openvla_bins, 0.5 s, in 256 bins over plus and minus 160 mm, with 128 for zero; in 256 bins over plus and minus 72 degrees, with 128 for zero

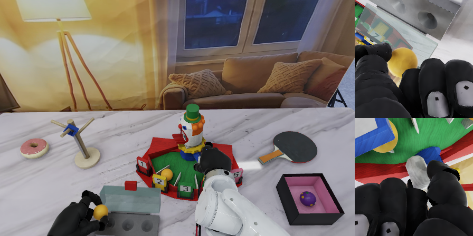R 80 138 724, -44 24 87, -71 50 -50, 27, tips -56 -110 191, -44 -147 200, -50 -116 104, -25 -109 113, -14 -106 107. L -206 254 615, 76 0 65, -55 -52 65, 34, tips -24 114 210, -10 148 210, -23 116 122, -2 109 119, 11 106 111. Camera 695, -1 -72 -69

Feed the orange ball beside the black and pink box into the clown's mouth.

128 128 128 128 128 128 71 128 128 128 128 128 128 128 128 128 128 128 128 128 128 128 177 37 128 129 132 136 69 128 128 128 128 128 128 128 128 128 128 128 128 128 128 128
